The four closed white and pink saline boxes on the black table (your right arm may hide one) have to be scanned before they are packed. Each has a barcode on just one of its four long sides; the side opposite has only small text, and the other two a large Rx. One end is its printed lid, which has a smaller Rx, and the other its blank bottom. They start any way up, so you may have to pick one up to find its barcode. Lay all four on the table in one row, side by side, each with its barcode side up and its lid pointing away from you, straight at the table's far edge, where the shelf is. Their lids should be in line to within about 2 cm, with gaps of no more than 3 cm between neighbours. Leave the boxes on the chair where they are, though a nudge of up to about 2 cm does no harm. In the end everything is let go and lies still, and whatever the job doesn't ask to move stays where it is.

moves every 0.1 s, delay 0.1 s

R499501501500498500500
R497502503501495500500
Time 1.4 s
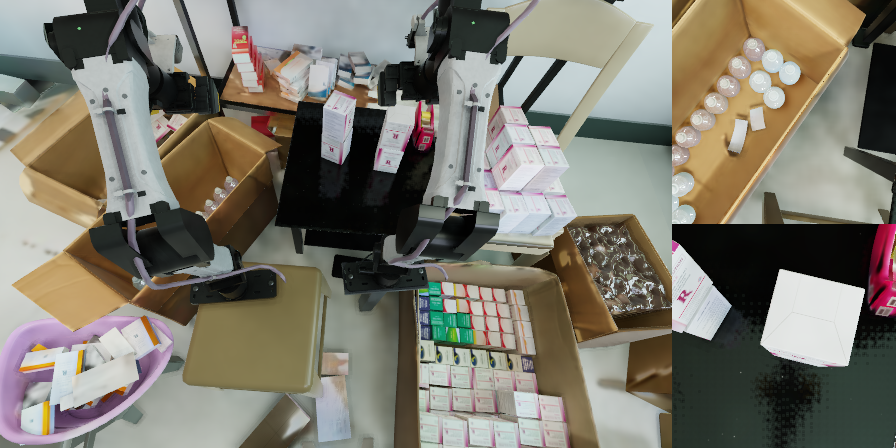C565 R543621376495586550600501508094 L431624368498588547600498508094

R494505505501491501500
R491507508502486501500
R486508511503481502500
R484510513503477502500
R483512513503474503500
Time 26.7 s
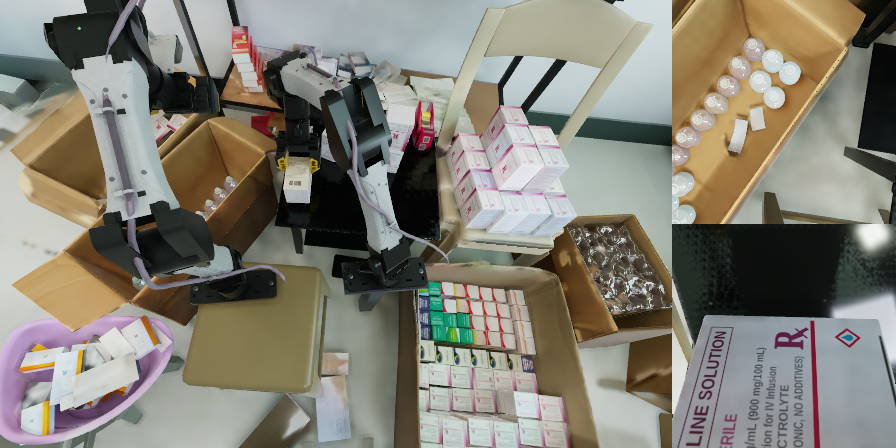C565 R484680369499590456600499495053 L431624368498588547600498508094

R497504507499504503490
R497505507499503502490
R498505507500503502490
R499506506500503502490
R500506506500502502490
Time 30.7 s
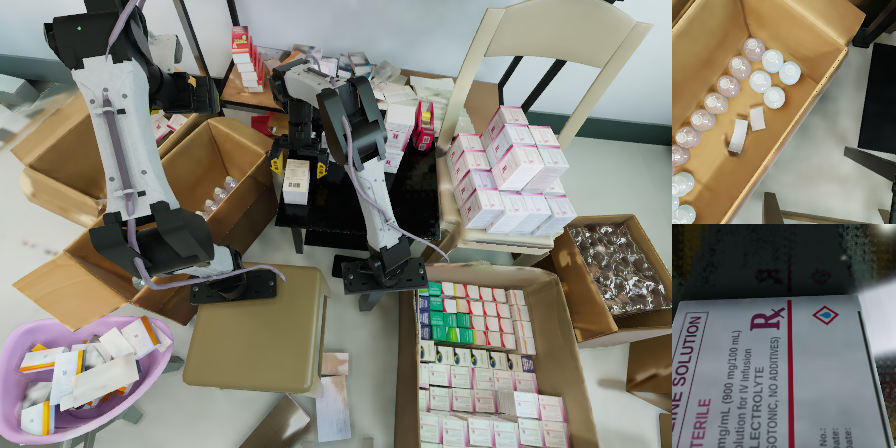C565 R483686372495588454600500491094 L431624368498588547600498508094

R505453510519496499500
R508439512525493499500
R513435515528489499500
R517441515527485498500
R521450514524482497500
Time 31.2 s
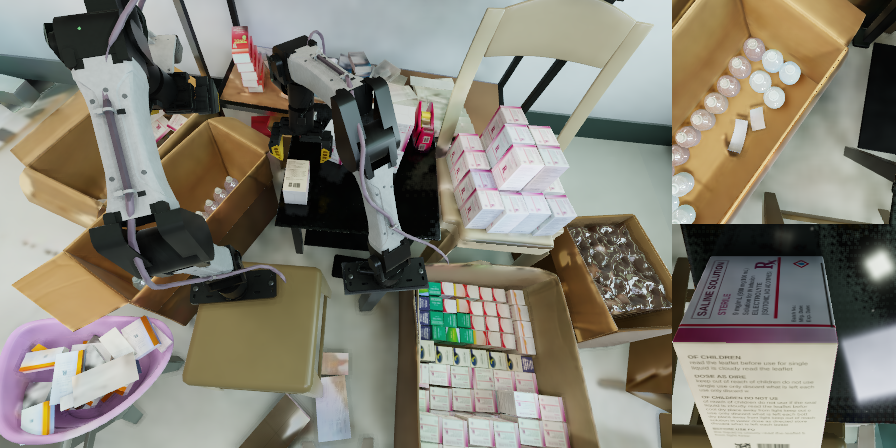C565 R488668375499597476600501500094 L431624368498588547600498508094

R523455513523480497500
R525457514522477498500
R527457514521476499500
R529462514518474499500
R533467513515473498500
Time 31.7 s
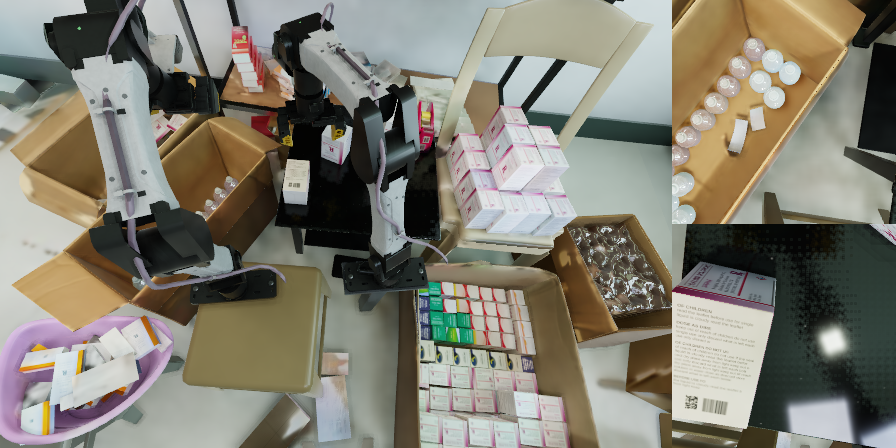C565 R495656378502600495597499523094 L431624368498588547600498508094

R533472513512472497500
R533475512510471496500
R533478511508470496500
R533478511507470496500
R533478510507469496500
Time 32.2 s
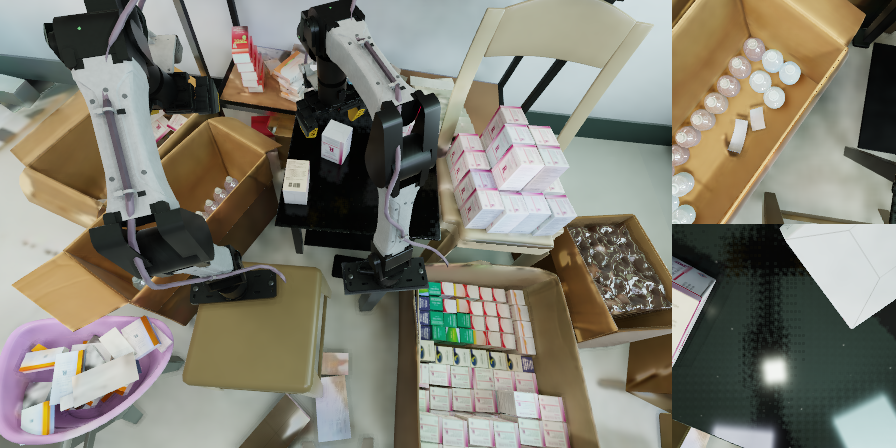C565 R508651384504600503583495555094 L431624368498588547600498508094

R532478510507469495500
R531476510508469495500
R531475510508469495500
R531473511508469496500
R531472511509469496500
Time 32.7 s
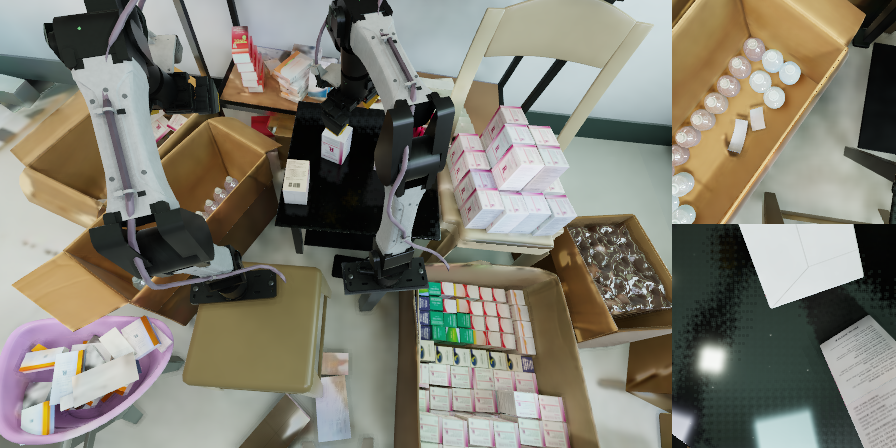C565 R519648388505600506562492578094 L431624368498588547600498508094

R531470511510469497500
R530469509510469497500
R529466509510469498500
R528465509510469498500
R525471508508472493500
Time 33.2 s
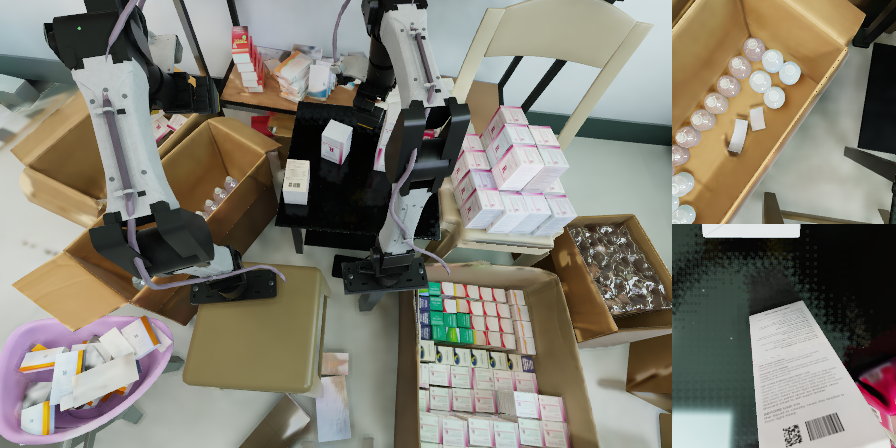C565 R532642393504599515533485593094 L431624368498588547600498508094

R521478506506475489500
R513484502504482489500
R512491501503490484500
R511496500502496480500
R509497499501499482500
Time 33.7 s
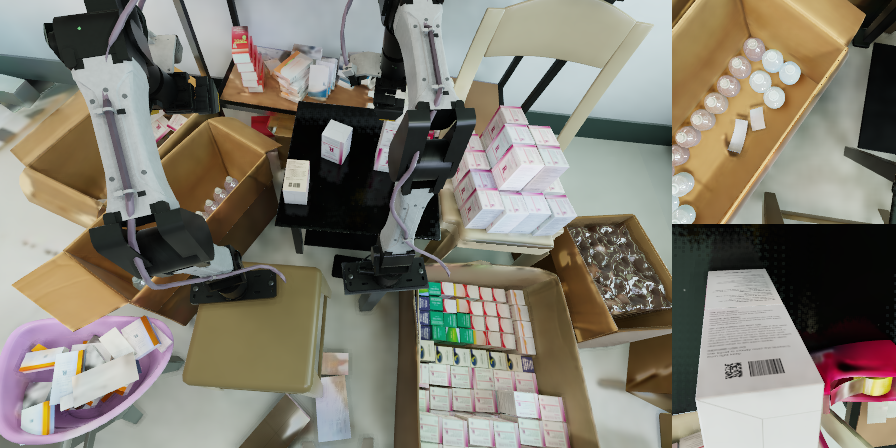C565 R537639394515597519510480597094 L431624368498588547600498508094

R506501498500501483500
R507503498500503483500
R506505498500504485500
R506505498500505486500
R506503499501505486500
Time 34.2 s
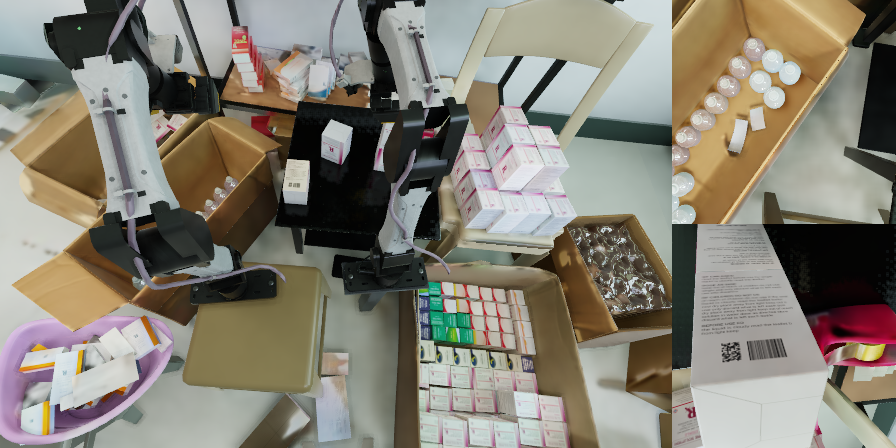C565 R538641394530594517507480598094 L431624368498588547600498508094

R505502499501505488500
R505502499501504489500
R505501499501504491500
R504500499501503492500
R503499499501502494500
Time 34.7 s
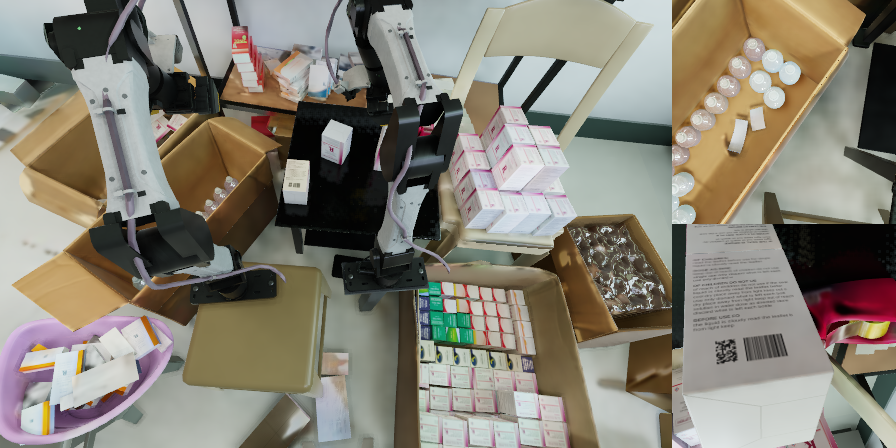C565 R538642394538591516508479598094 L431624368498588547600498508094

R502499499501502495500
R502499499501502496500
R501499499501501496500
R501499499501501496500
R501499498501501497500
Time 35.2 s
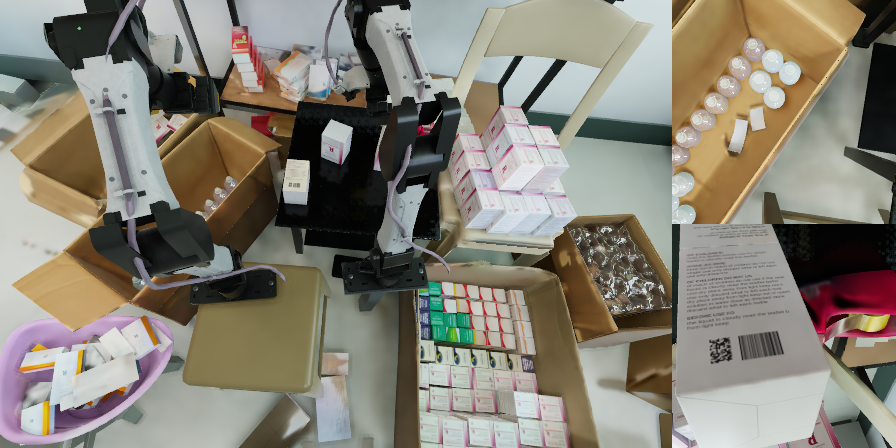C565 R539642394540590516508479597094 L431624368498588547600498508094

R501498498501501497500
R501498498501501497500
R501498498501501497500
R501498498501501497500
R501498498501501497500
R501497498501501497500
R501497498501501497500
R500498499
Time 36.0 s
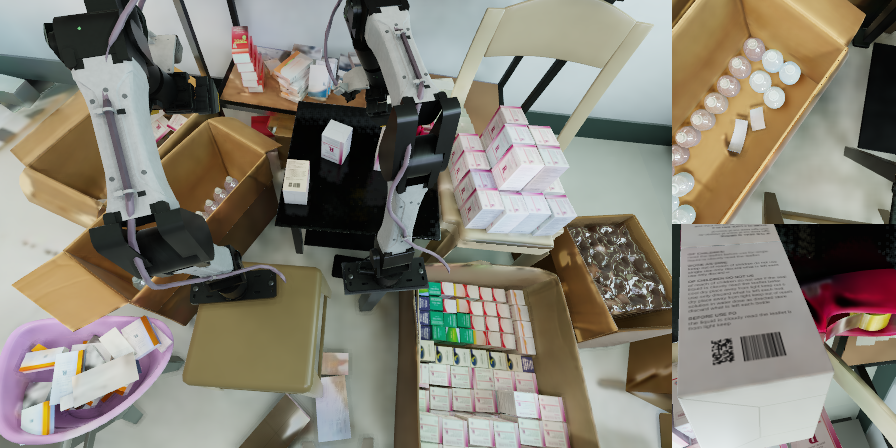C565 R539643394541590516509479597094 L431624368498588547600498508094

R500498499
R500498499
R501498499
R501498499
R501498499
R501498499
R501498499
R500498499
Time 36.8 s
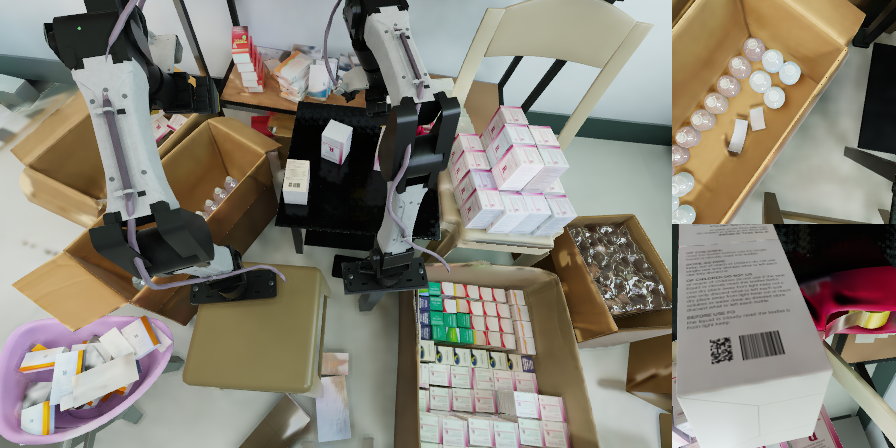C565 R539642394542589516509478597094 L431624368498588547600498508094

hold
hold
hold
hold
R503505497498500500500
R505511495496500500500
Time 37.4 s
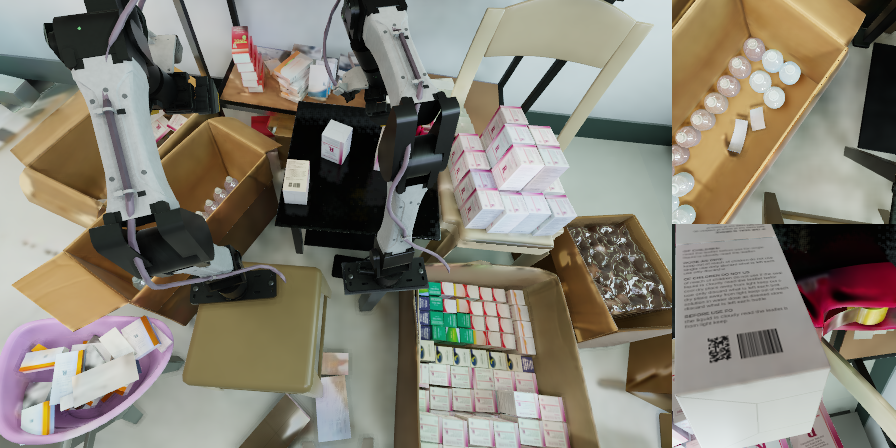C565 R539643394543589515509480598094 L431624368498588547600498508094

R507517495493500501500
R507520495491500502500
R508523497489500503500
R508528499486499503500
R506529499487499503500
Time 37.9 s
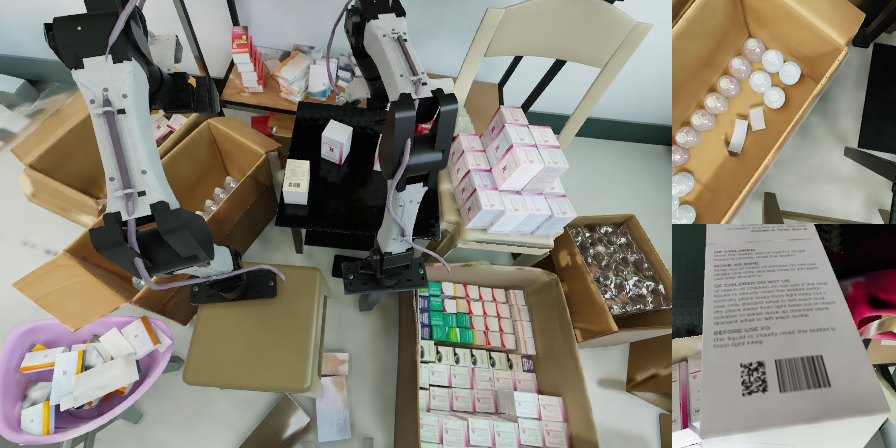C565 R541651392544590503510491599094 L431624368498588547600498508094

R506527499488498503500
R504520499491498504500
R504516500493499504500
R502512501495499503500
R502510501496499503500
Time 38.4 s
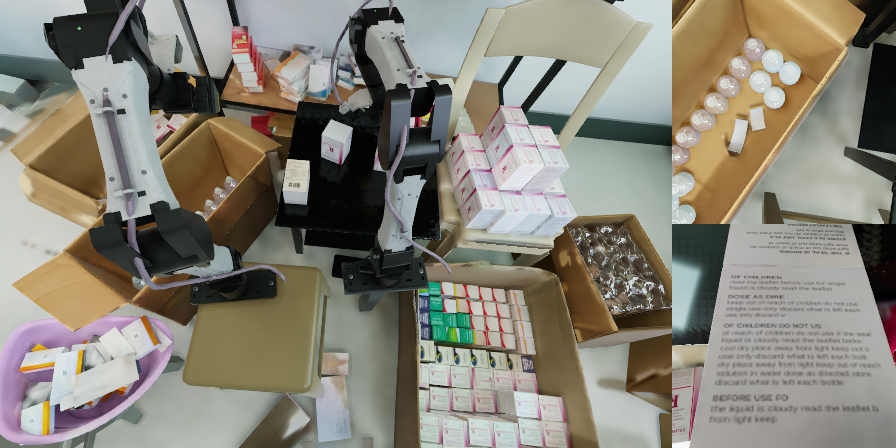C565 R543657391543590495510501599094 L431624368498588547600498508094

R501508501497499503460
R501506501498499503460
R501505502498499503460
R501505501498499503460
R501505502498499503460
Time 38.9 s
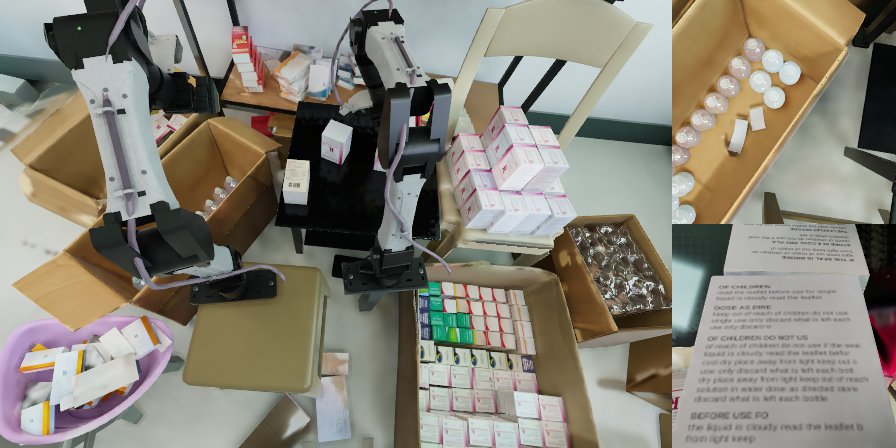C565 R543658391543590494510502600057 L431624368498588547600498508094

R501505502498499503460
R501505502498499503460
R501504502498499505490
R500502502499499507490
R500500502499500512490
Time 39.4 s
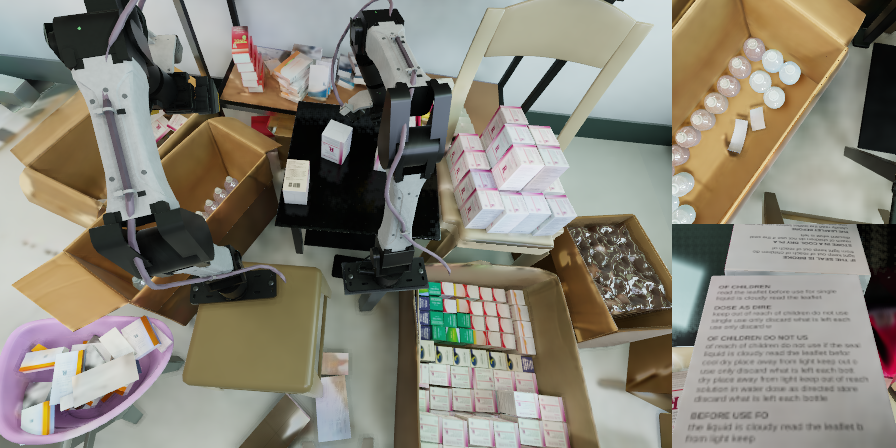C565 R543658391542591494509502600057 L431624368498588547600498508094

R499497502500500516490
R497492502501500523490
R493488502503500529490
R488485500504499533490
R483482498505499535490
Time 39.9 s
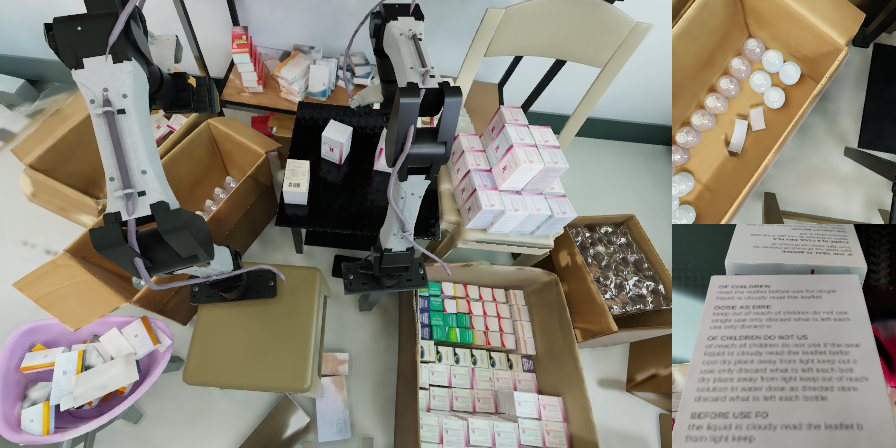C565 R546656391524597493513504599057 L431624368498588547600498508094

R477479493507499535490
R471476489509499536490
R467479483510500535490
R469484478510502533490
R470493478510503532490
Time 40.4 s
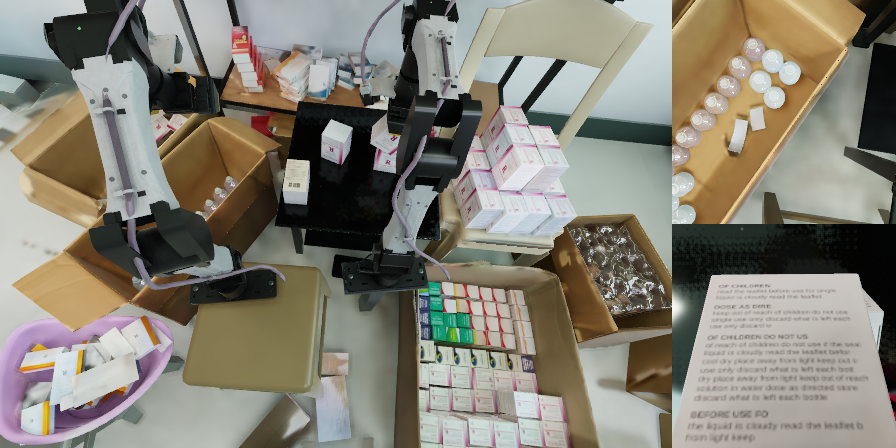C565 R540653383484599498517504598057 L431624368498588547600498508094

R470500479511504532490
R470507478509504533490
R470511477509504533490
R470517477507503533490
R470515480510504533490
